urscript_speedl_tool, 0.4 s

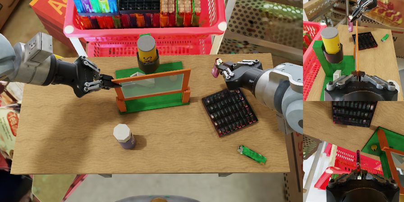R 145 669 334, -36 71 61, -87 -1 -50, 9. L -109 651 279, 70 71 10, 14 0 -99, 4. Camera 1364, -4 94 34, 100 4 0

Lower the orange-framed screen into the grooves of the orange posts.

speedl(in_tool([0.000, 0.000, 0.000, 0.00, 0.00, 0.00]), a=5) # right
rq_move(255) # right
speedl(in_tool([-0.064, -0.001, 0.066, 0.00, 0.00, 0.00]), a=5) # left
rq_move(255) # left
